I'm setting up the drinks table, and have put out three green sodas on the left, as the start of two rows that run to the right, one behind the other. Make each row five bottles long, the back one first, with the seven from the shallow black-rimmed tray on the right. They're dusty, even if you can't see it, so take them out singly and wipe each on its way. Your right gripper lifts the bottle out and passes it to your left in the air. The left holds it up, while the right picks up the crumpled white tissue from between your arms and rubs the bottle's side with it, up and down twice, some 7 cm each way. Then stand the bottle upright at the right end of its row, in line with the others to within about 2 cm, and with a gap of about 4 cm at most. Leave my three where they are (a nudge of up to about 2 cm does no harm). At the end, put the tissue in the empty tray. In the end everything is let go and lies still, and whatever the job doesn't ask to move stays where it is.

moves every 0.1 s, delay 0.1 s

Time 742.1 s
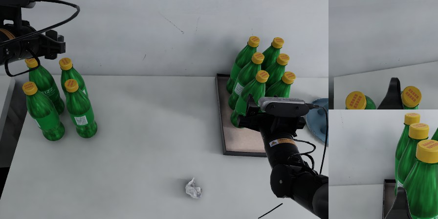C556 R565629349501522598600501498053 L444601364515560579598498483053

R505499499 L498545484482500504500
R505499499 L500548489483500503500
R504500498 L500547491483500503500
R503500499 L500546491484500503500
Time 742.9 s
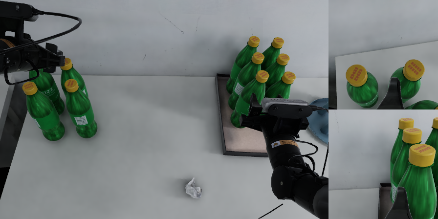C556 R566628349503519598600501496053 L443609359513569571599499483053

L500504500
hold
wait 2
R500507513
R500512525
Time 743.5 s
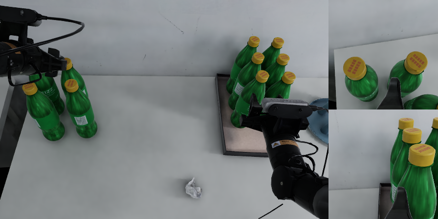C556 R567628349503520598600500496053 L443611358513572569599499483053

R500511536
R499505540
R500501533
R500499525
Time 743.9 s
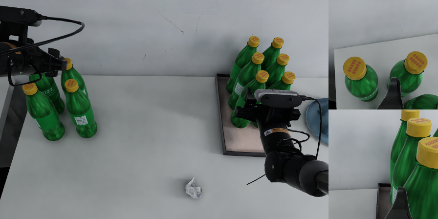C556 R567634361503521598600500496053 L443611358513572569599499483053

R500497514501500500495
R499496509501500500495
R499496505501500500460
R499497503501500500460
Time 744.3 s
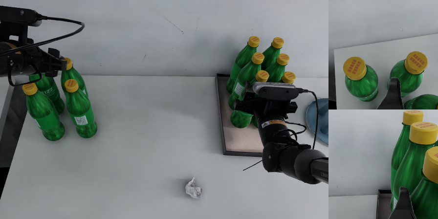C556 R567634364503520598600500497044 L443611358513572569599499483053

R500498503500500500462
R500498503500500500462
R500498502500500500463
R499484502501499501490 L508496495501502500500
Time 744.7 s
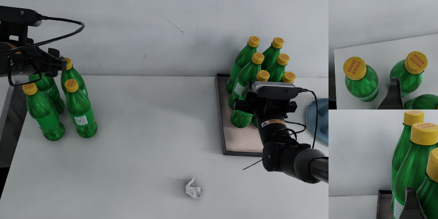C556 R567634364503521598600500497038 L443611358513572569599499483053

R499471501501498501490 L516493491501504500500
R498446499501495500490 L530488482501508499500
R497420498503493500490 L538482473502511499500
R486406491507491500490 L542479467502513499500
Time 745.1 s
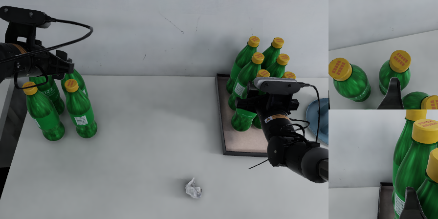C556 R566633363500531595600500500038 L450610356516571568597500477053

R475395484513489501490 L542479463502514499500
R458412469516485501490 L540482460502514499500
R445435457515482502490 L538483458502514499500
R436453449513479503490 L536484456501514499500
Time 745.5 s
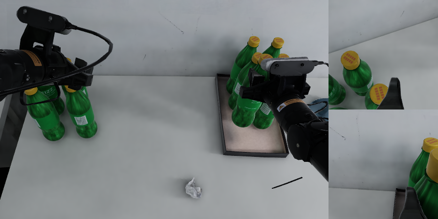C556 R558614356488532594599500513038 L464602345528569567592500462053

R434463445512478503490 L534484455501514499500
R436465445511477504490 L531485453501514499500
R437461446512476505490 L528485451501515499500
R437458446513475507490 L524486449501515499500
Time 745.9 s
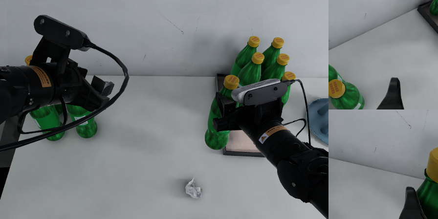C556 R536614337464534587592501538038 L477596330540567563584499446053

R437458446513474507490 L522486448501515499500
R438459445512473508490 L519487446501516499500
R438460445511473509490 L517487445501516499500
R440460446510474510490 L512489446501516499500
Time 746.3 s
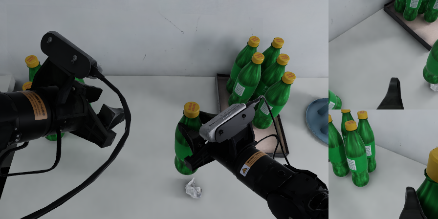C556 R515613319439533572576501565038 L485590313552565556573499432053

R442460448509475511490 L509490447501516499500
R455460461509482511490 L504493459501512499500
R466459473509487512490 L502496469500509500500
R480457488509494512490 L500500483500505500500
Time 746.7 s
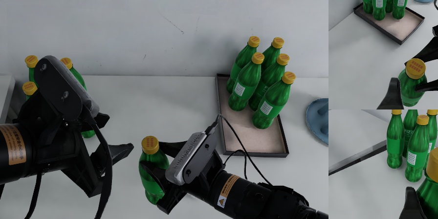C556 R499614302422535552556501583038 L489586298562563547561499421053

R489455497509498513490 L498502491
R494454502509500514490 L497502496
R496455503509500513490 L498502497
R496456503509500513490 L498502497
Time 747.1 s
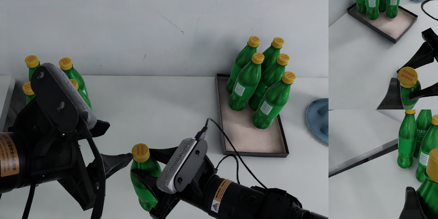C556 R496614299420535549553501585038 L489585295563563546559499419053

R496456503509500513490 L498502497
R497461502508500512490 L498501498
R498470501506500510490
R500481500504500507490
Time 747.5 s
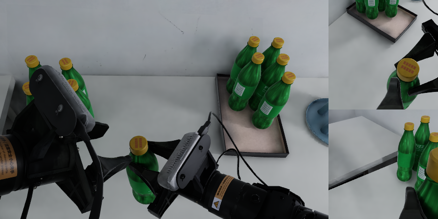C556 R495606300418526551553500585038 L489586295563563545559499419053

R500492500502500503490
hold
hold
hold
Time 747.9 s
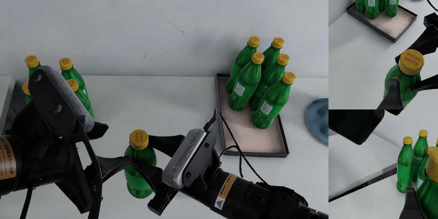C556 R494603300417521552553501585038 L488586295563563545559499419053

L508508508
L515516516
L523522522
L528525525
L524519520
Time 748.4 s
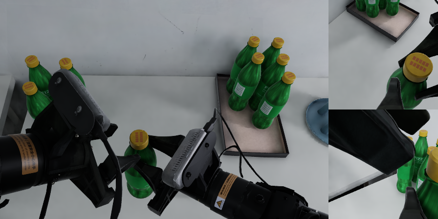C556 R494603300417521552553501585038 L493592299562564545559500419053

L518513515
L512506510
L508502507
L506501505500500499460
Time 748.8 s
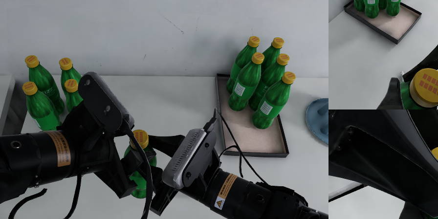C556 R494603300417521552553501585038 L497595302562564545558500419053

L505500504500500499460
L504500504500500499461
L504500504500500499474
L504500504500500499474
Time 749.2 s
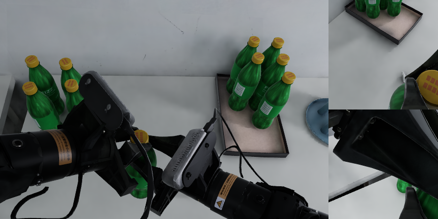C556 R494603300417521551553501585038 L497596302562564545559500419028

L504500503500500499474
R501511499498500496490 L506491504502500496490
R502521499496500493490 L507481505505500493490
R503531497494500489533 L507473505507500490490
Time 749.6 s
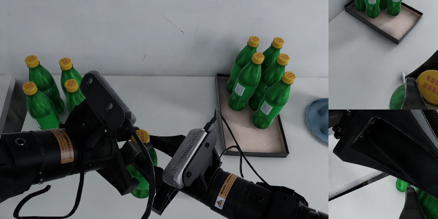C556 R495603301417522552553501585038 L497596303562564545559499419028

R504540496492500486533 L508465506509500488490
R504543495491499485533 L508463506510500487490
R505551494489500484514 L506455505511500485490
R520547481488498484500 L501455505510499486490
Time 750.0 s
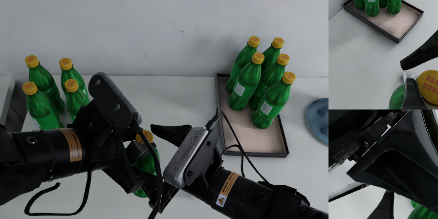C556 R495602301418521553554499584074 L499598304562565545559500419028

R536541469489497485500 L497458506509498488490
R541563481483503477500 L489461511508494490490
R538589499477509469500 L482463517507491491490
R535613515470515462500 L471466523506488493490
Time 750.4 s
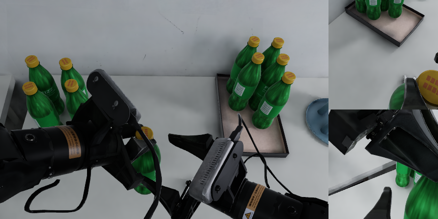C556 R503602296418525551553500585076 L498598305562564546560499420028

R538624521467518459500 L462468526505485495490
R544627518465518458500 L458468526505483496490
R551624510463518459500 L456468524506483497490
R558617499462518461500 L465465518507486495490
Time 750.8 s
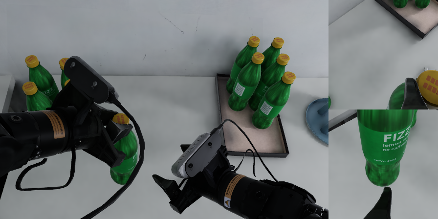C556 R510628305440560553567502574076 L486600313550569551572500430028

R563608490461518463500 L473464512508490494490
R557588483466515469500 L485462507509494492490
R549569478471512475500 L493460503510496492490
R537548476478507482500 L498460501510498492490
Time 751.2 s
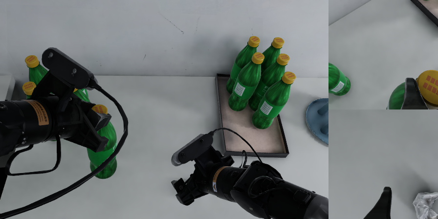C556 R522652308468586540579501562076 L478601318542572555579501438028

R529536476483505486500 L499460500510499491490
R525530477485503488500 L499462500511499492490
R525529477486503488500 L499463501511499492490
R525529476486503488500 L499467501509499493490
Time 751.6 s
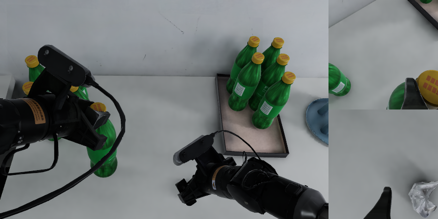C556 R524656308472588537580501559076 L478599317543571556579500439028

R525529476486503488500 L501476502507500495490
R523525478487502489500 L501487502504500497490
R518518482490502491500 L501496501
R512511488494501494500
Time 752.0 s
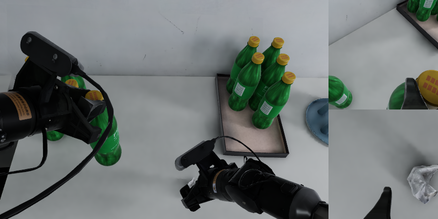C556 R528660305478593530581500558076 L478591318547564561579500439028

R506505493497500497500
R502502497
hold
hold
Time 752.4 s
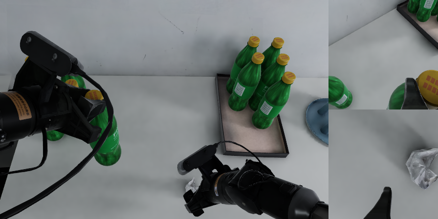C556 R530662302482595526582500557076 L478591318546564561580500439028

hold
R499504501499508500495
R498508503498515499495
R496515507499519499491
R494519512501517499493
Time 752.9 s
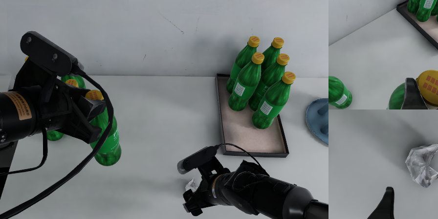C556 R531665302486596525587500549070 L478591318547564561579500439028

R491524515502511501500
R489526517503505503500
R488521513503500504500
R491515509502499503500
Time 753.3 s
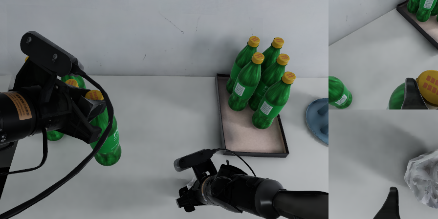C556 R530674305492596526593498537066 L478591318547564561579500439028

R495508506
R497504505
R498501504501500502495
R498500504501500502495
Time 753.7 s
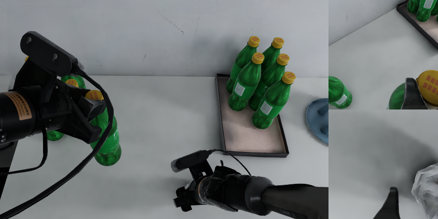C556 R529677306491596527592498538063 L478591318547564561579500439028

R498499503502500502490
R497499503501500502490
R497499502501500502490
R498499502501499501490
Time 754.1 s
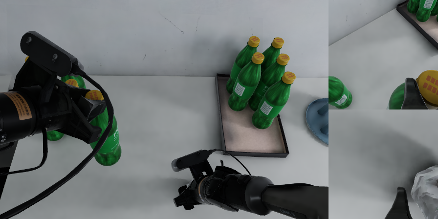C556 R529677307490596527593499538052 L478591318547564561579500439028

R498499502501499501490
R499499501500500500490
R500500500500500500490
R500500500500500500490
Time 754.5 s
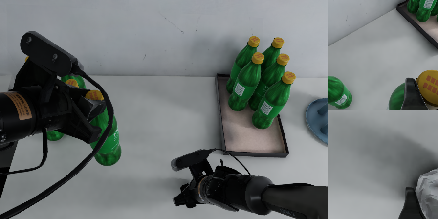C556 R528677307489595528592499538037 L478591318547564561579500439028

R500500500500500500490
R500500500500500500490
R500500500500500500495
R500500500500500500490
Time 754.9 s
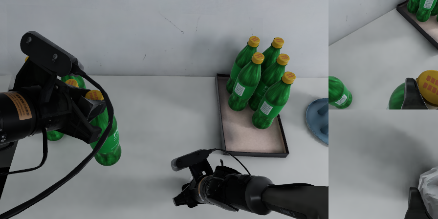C556 R528677307489595528592499538033 L478591318547564561579500439028

R500500500500500500495
R500500500500500500495
R499486500500500500495
R498473500500500500505
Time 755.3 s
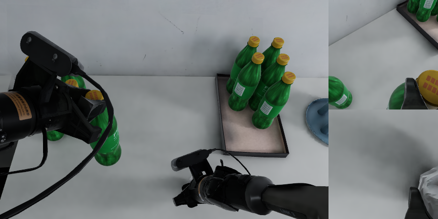C556 R528677307489595528592499538032 L478591318547564561579500439028

R477469500507491509500
R455471499513482519500
R439470498520475526500
R434465496524473530500
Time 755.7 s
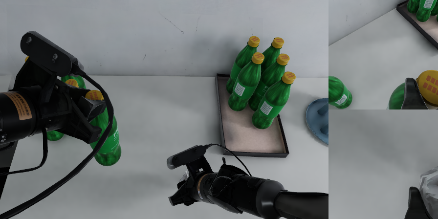C556 R521669307476591533587506548032 L478591318547564561579500439028

R439455494528475530500
R445447494532477529500
R457438495536482529500
R466432495538486529500
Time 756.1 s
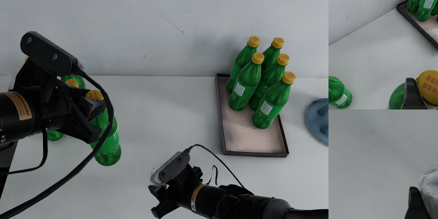C556 R502657305439566544566513574032 L478591318547564561579500439028

R470441499532490524500
R472451505525495520500
R471469511516498515500
R470481516510499511500
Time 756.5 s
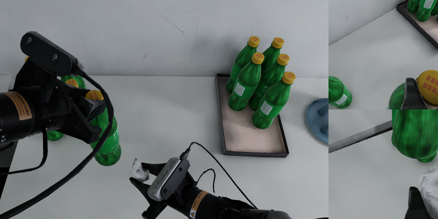C556 R492641306421532552556502583032 L478591318547564561579500439028

R474487514506499508500
R480490510504499506500
R488493505503500504500
R493494502502500503500
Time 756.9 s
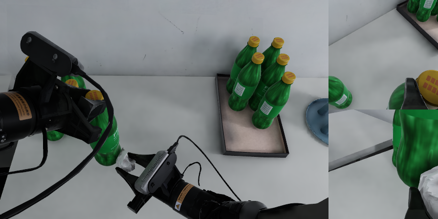C556 R485639310419523554555501583032 L478591318547564561579500439028

R495493500502500503500
R496493500502499503500
R496493500502499503500
R496493500
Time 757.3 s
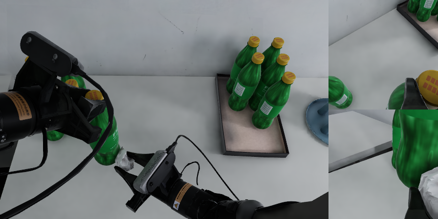C556 R484639311419522554556500583032 L478591318546564561579500439028

R496494499
R497496499
R498497500
R499499500
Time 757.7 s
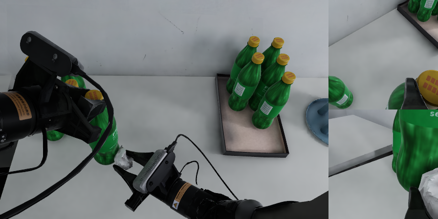C556 R484638311419520554556500583032 L478591318546564561580501439028

hold
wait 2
R500493500
R500487500
R500473500
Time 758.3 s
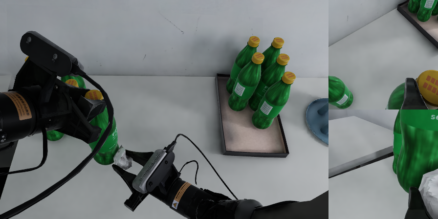C556 R483637311418519554555500583032 L478591318546564561580501439028

R501461499
R502454499
R502453499
R502462499
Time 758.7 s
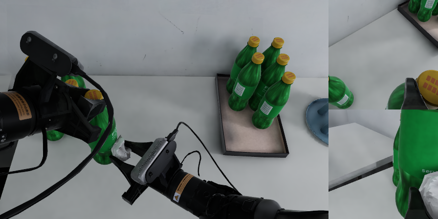C556 R483625311418519554555500583032 L477591318546564561580501439028

R502471499
R502491500
R501505500
R501524500
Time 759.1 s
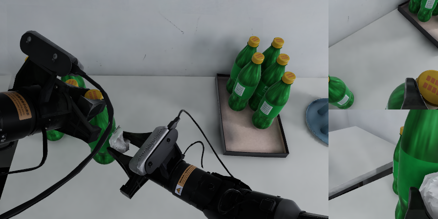C556 R483617311418520554555500584032 L477591318546564562580501439028

R500539500
R501552500
R501556499
R502545499
